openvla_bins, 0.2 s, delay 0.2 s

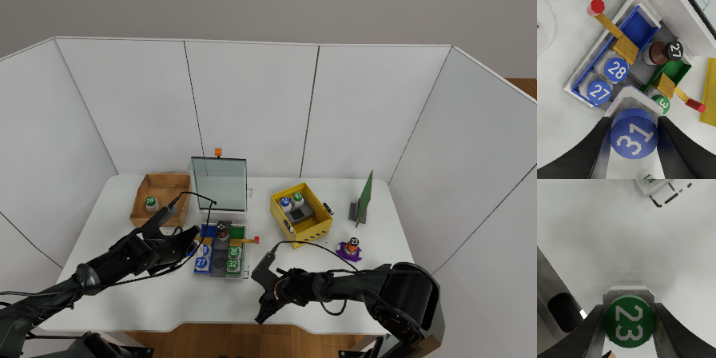R -2 342 824, -31 46 83, 58 -60 55, 33. L -221 191 780, 20 19 96, 74 -67 -2, 32. Camera 923, 2 -65 -76

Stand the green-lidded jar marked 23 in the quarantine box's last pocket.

129 115 127 128 131 131 0 128 141 133 120 126 133 0
